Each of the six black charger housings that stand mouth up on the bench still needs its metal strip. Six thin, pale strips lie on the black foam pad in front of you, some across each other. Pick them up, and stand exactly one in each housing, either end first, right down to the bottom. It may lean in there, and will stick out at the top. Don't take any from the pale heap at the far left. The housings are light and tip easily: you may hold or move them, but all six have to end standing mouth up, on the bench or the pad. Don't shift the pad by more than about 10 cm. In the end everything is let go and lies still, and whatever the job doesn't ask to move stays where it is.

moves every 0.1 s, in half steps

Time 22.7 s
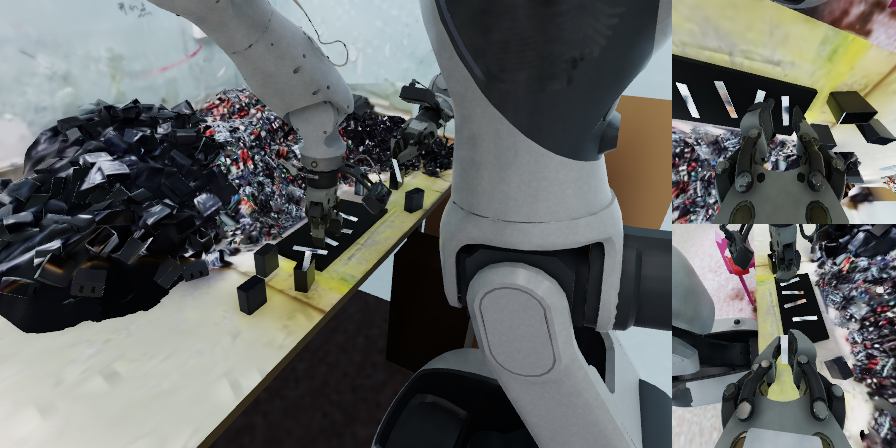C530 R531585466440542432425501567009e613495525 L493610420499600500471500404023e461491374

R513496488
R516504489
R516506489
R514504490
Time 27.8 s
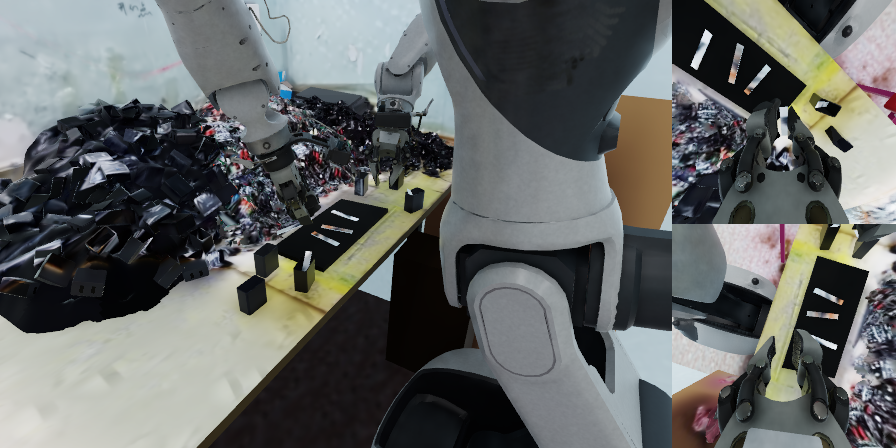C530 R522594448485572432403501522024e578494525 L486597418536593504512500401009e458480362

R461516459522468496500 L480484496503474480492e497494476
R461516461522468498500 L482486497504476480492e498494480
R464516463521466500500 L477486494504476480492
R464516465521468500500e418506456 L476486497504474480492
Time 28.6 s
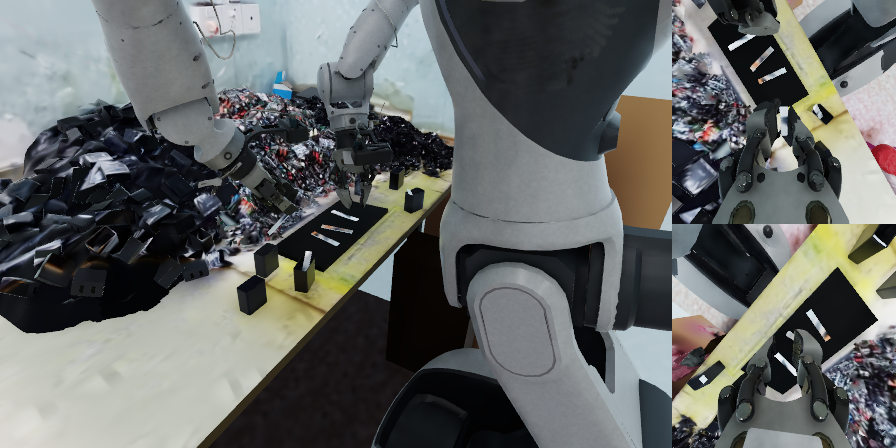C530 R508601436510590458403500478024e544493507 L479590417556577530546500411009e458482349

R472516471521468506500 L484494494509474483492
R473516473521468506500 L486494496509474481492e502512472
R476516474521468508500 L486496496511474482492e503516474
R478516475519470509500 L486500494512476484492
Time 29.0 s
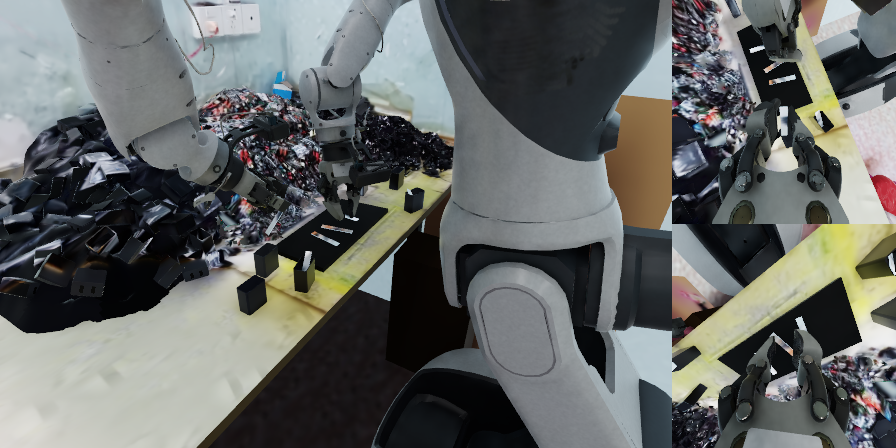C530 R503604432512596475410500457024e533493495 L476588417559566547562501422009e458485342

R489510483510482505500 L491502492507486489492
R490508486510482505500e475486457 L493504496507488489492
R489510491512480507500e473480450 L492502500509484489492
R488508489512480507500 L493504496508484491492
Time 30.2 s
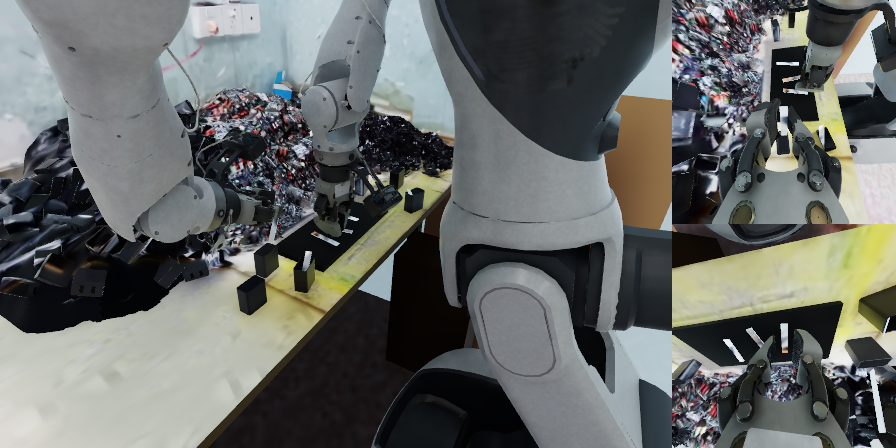C530 R499609428501600500433500426024e524490477 L473589417550543575583499444009e461495332

L499498502
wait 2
R502508499 L491508490
R503514495 L482516480
R505518494 L489526484
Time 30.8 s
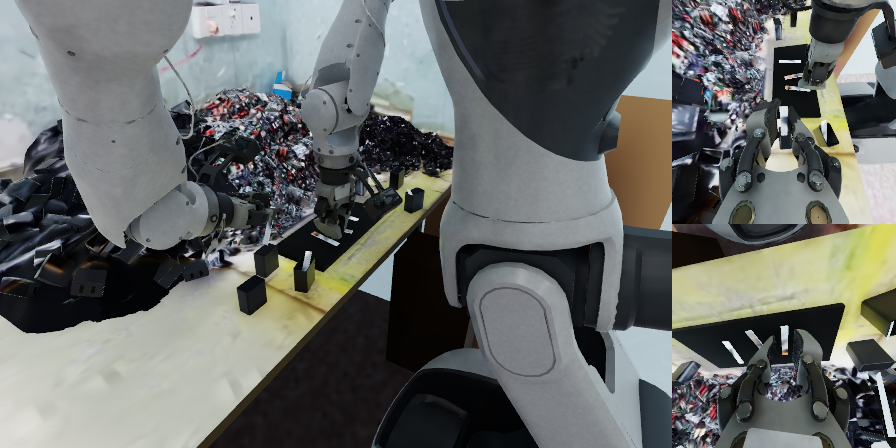C530 R499611428501600500433501426024e524491476 L470591415550543575584500445009e461497333

R501520498 L500528494
R500520500 L503530495
R501518498 L498532492
R503514497 L498532492
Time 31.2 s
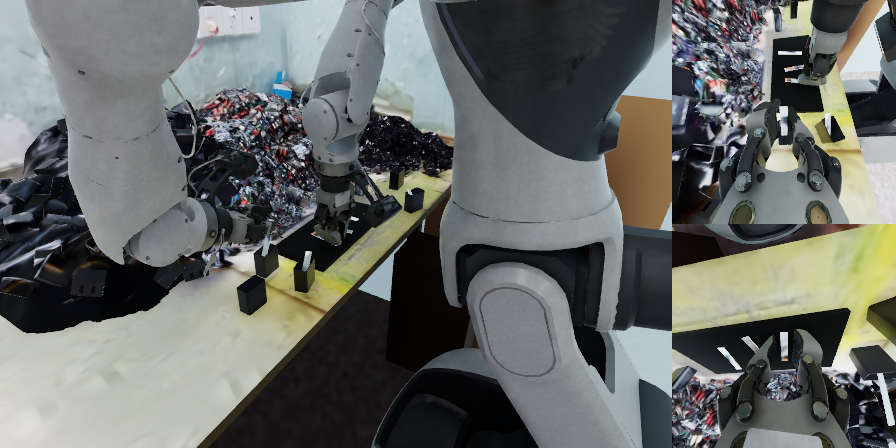C530 R499614428501600500433501426024e524493475 L470596414550543575583499445009e460500335

R501512498e502518508 L500532494
R501508498e502516508 L501524498
R501506498 L501516498
R502502499500500500477 L502506499500502500516
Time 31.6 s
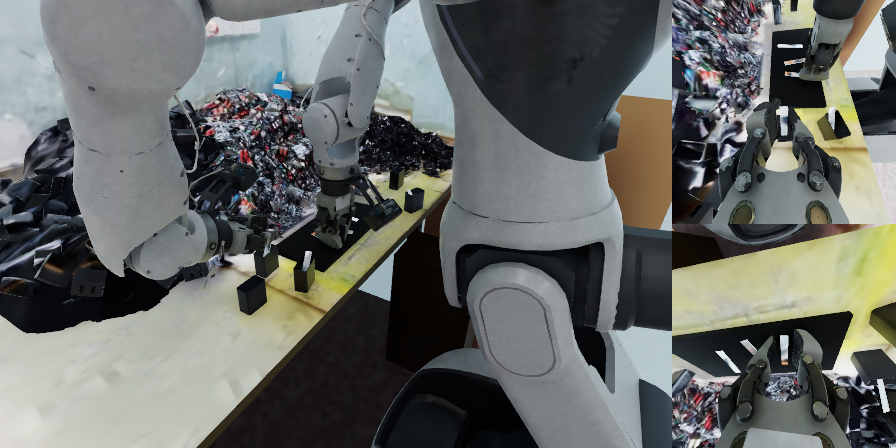C530 R499616427501600500433501425018e524496476 L469600413550543575583499445010e461504337

R500500500500500500477 L502504499500502500516
R500500500500500500489 L502502501500500500512e502506493
R500500500500500500493 Le503504491
R500500500500500500493
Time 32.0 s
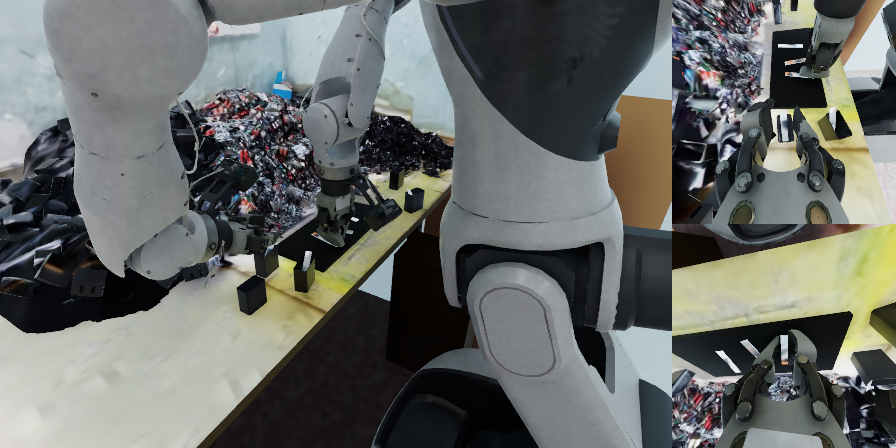C530 R499616428501600500433501425009e524496476 L469601413550543575583500445023e461504336

R500500500500500500493
hold
R500488500 L502486499
R500474500 L502472499
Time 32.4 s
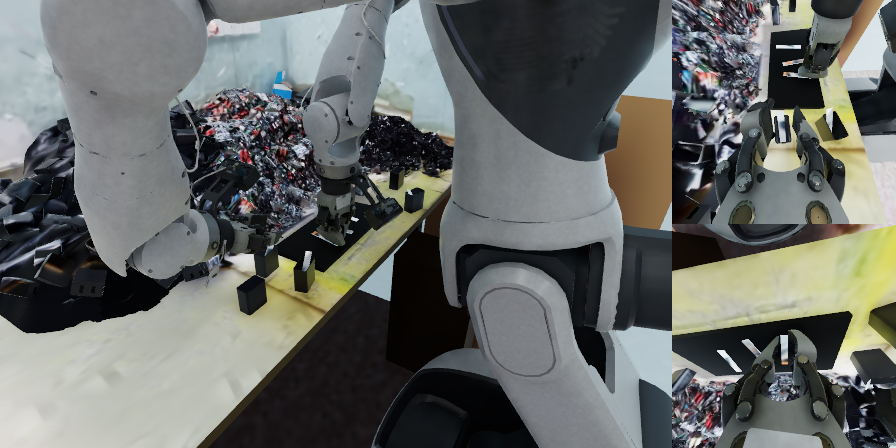C530 R499614427501600500433501425009e524494476 L470599413550543575583499445023e461503335

R498446499 L496442501
R498426501 L496420501
R494450502 L494444502
R494484502 L494480502
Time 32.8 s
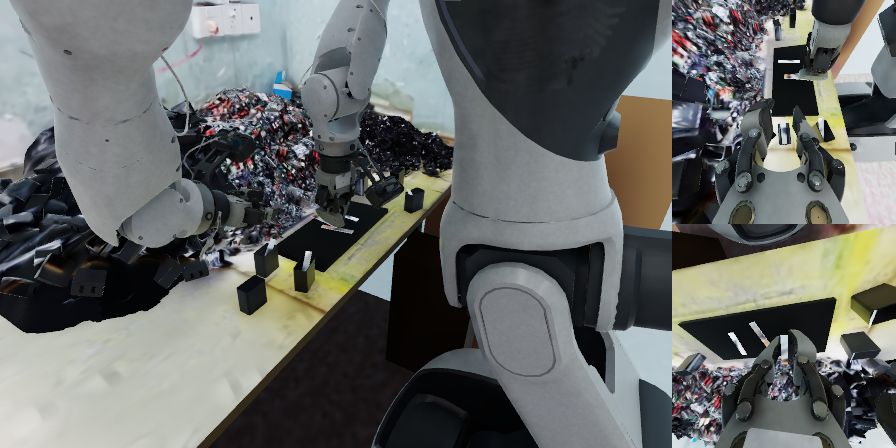C530 R499604427501600500433501425009e525487479 L470588413550543575583499445023e461495330

hold
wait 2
R505496517492514494493 L511502507492512507500
R510492535485526486493 L524504516485524513500
R508484554483532484493 L534502532486530515500
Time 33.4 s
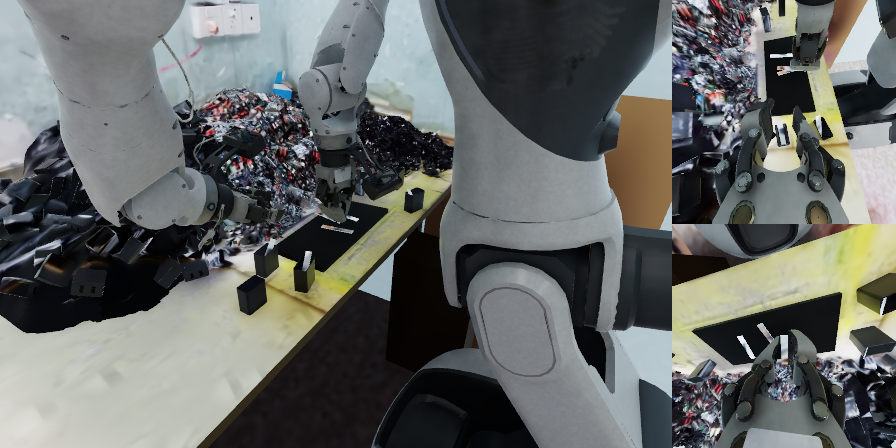C530 R501603431507599493425500433009e528487485 L473590415555551566577499436023e460493333

R509480564483532486493e532474559 L542510536484530517500
R510478570481532487493e536470558 L546512534484530517500
R510478568482530489493 L546510534486528517500
R509478566482532489493 L542512536487528519500e494496550
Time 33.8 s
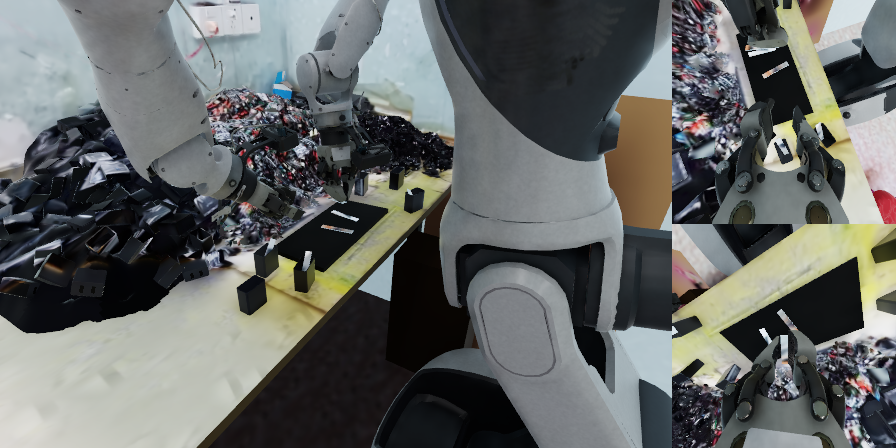C530 R503599443514596477413501451009e535483497 L482593420559566546562499421023e458490344

R510478562480532489493 L542512536489530518500e495498554
R510478562479532492493 L540512536491530517500
R509478560479532492493e550488548 L540514530489530520500
R509480558477532492493e548488542 L536514531492528521500
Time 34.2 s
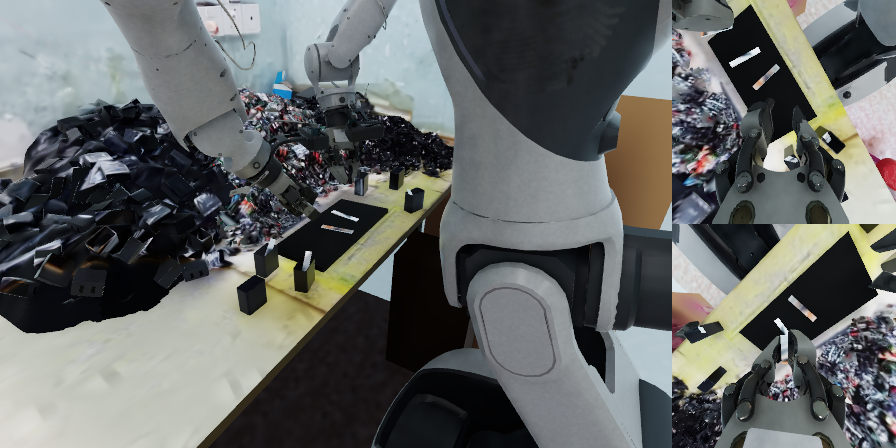C530 R505594454513590458404501471009e546482508 L490597426556578527544500410023e457489357

R505482559478532496493 L536514531492528521500
R506484557479532498493 L535514527492530521500
R507484552478532496493 L533512528494530521500
R507486550479532498493 L531514526496528522500
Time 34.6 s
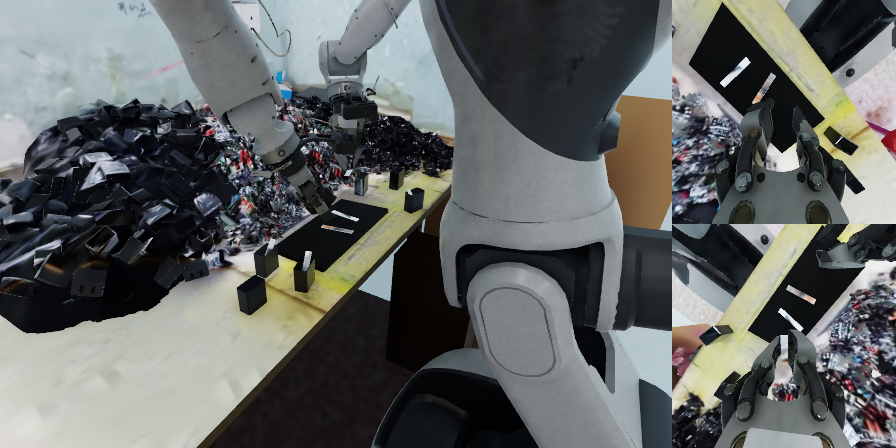C530 R507590464505581442400501493009e557482516 L496601431547588511525499403023e460488371

R508488550477532499493 L530514524496528522500
R509490545475532501493e549508525 L530514522498530521500
R507492546478532502493e546508522 L526514524499530523500
R508494541478532502493 L523514520501530523500
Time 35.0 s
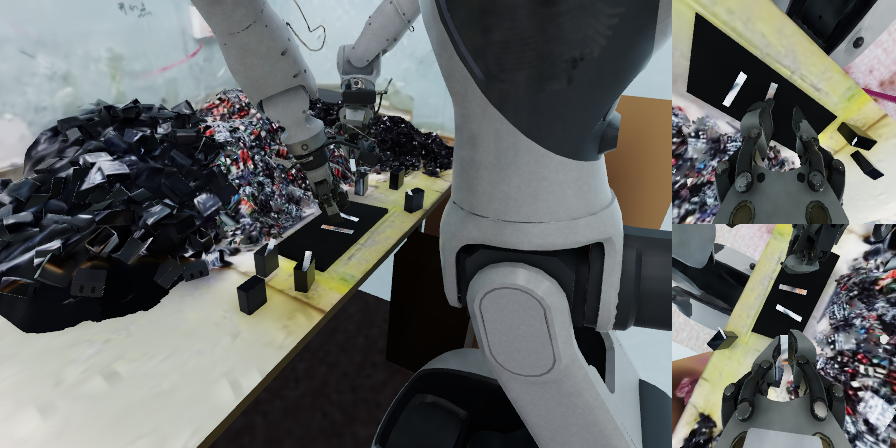C530 R508587473489570429401500515009e567484522 L501605435532595501504500400023e464487383

R505494538478530504493 L524514518502528520500
R507500525488518501493 L516508512500516513500e523488543
R504500522488518503493 L514506511501516512500e525486541
R501498518483522505493 L505510509503520516500
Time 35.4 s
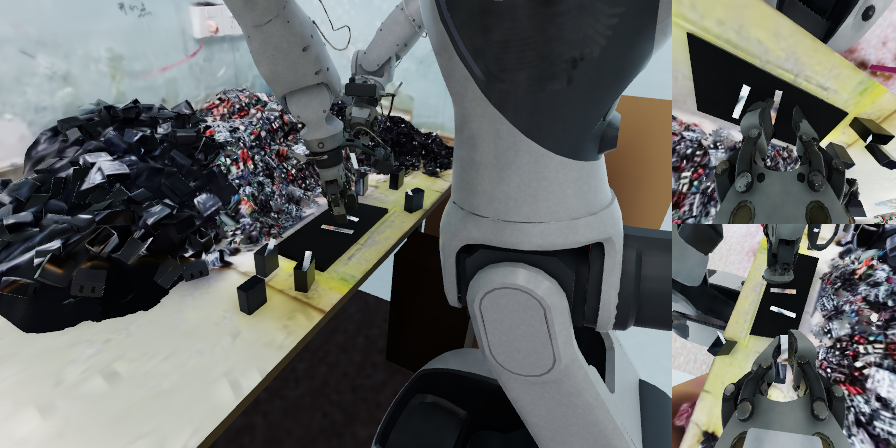C530 R508586477478562425404500528009e574487524 L503607437523597498492500400023e468485391

R504502522485520505493 L511510507502518514500
R505504517488518503493 L508508506502516514500
R504504513488518503493 L508506506502516514500
R503504512487516506493 L508506506503516512500
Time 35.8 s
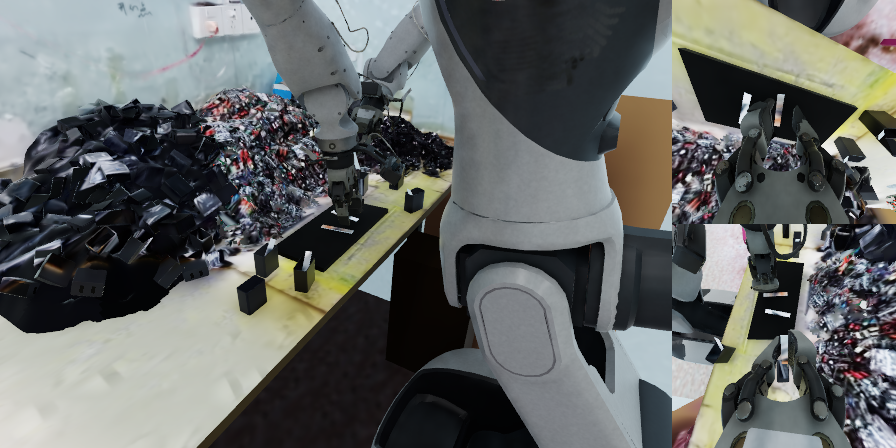C530 R509586481465553423409500542009e580491526 L505609438511599497478500402023e472485396

R503504512489514505493 L506506505503514510500
R501504512487520506493 L503506503505518515500
R499504511482528510493 L504506505506526521500
R504506505487518506493 L507504502503518512500
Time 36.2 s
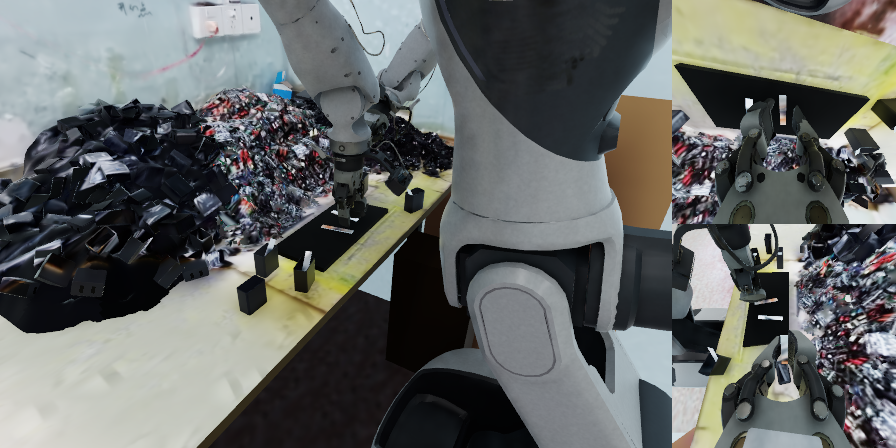C530 R509587483451543424416501554009e585495527 L506610439500600500465500407023e475485400

R506504500496506501493 L504500501
hold
hold
hold
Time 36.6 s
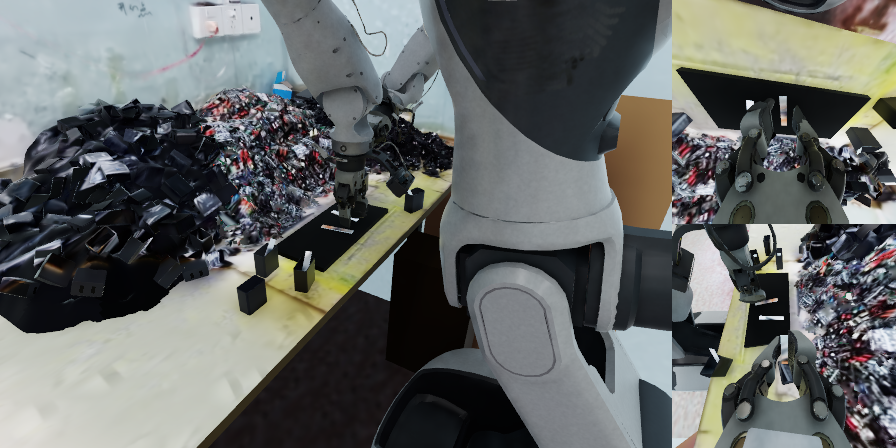C530 R509588483450542425417501556009e586496527 L506610439499600500463500407023e476485401

hold
R506506513 L504506501
R515516523 L506514500500498500500
R513526517 L506520498
R508530506 L503522497
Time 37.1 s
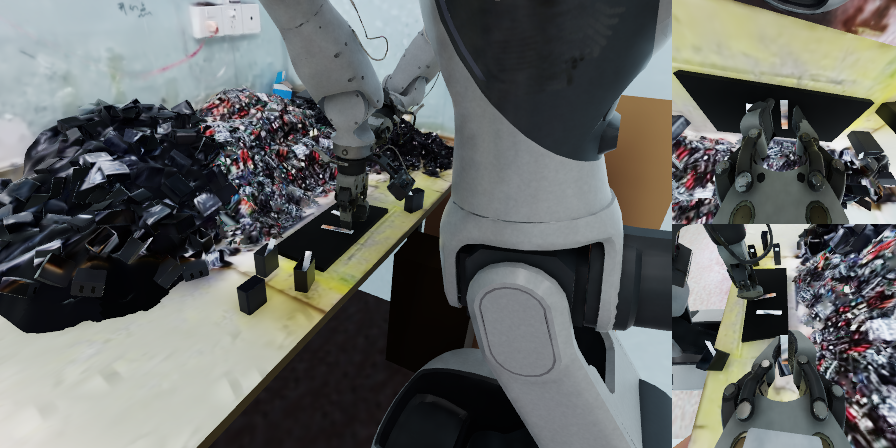C530 R511590486449542425417500556009e585498527 L506612439499600500464500407023e476487401

R506530500 L502520499
R507532502 L502518499
R507536504 L504514499e494522493
R507536504 L502512499e493522492
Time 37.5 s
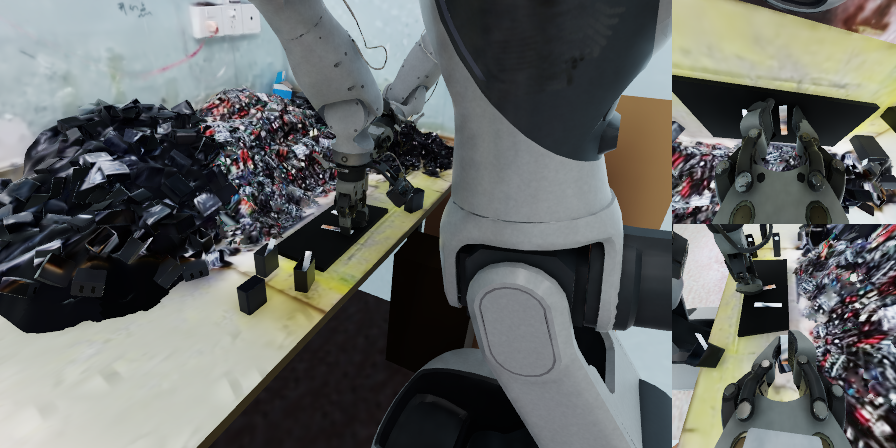C530 R512597487449542425417500556009e582501526 L506615439498600500464500407023e476490401

R504526501 L504510501
R504516499 L502506501
R502506499498498501517 L502504499499500498476
R502504499500498500517 L502502499499500498476
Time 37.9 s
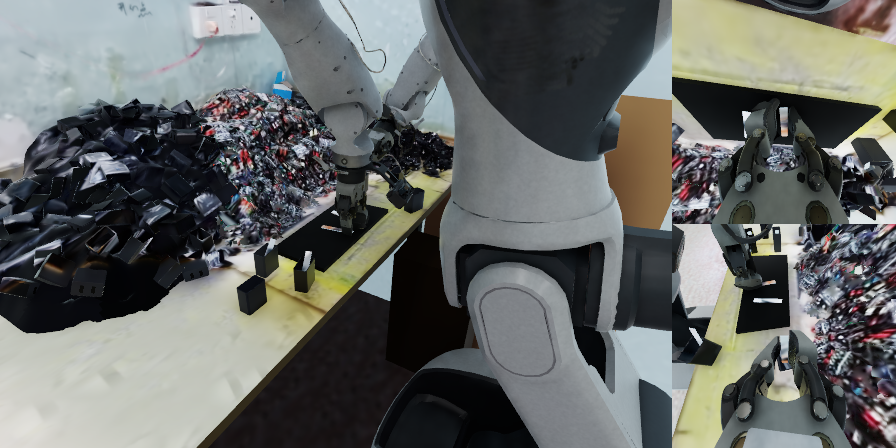C530 R512599488449542425417500556012e581504525 L506616439499600500464500407012e476491401

R501502498500500500512e506506500 L502502499500500500488
Re508506500 L502502499500500500492
L502502499500498500492
R504502499 L502500499500500500492
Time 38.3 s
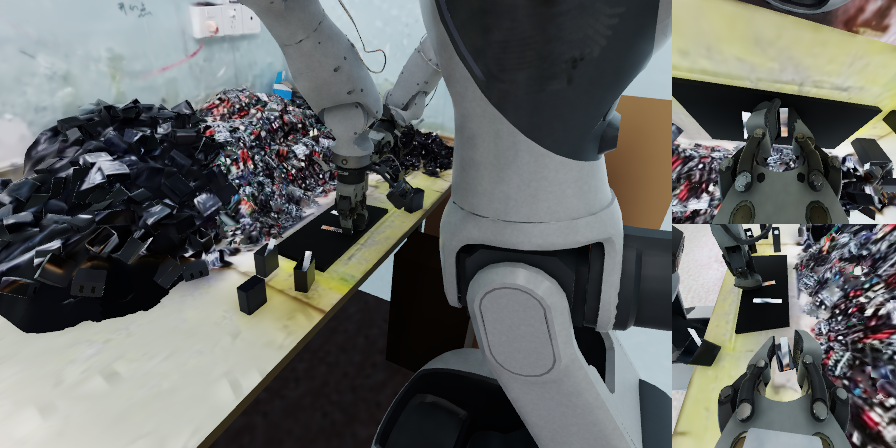C530 R512599488449542425417500556024e582504526 L506616439499600500464500407009e476491401

hold
R499488498 L502486499
R500472500 L500474500
R499442502 L497446503
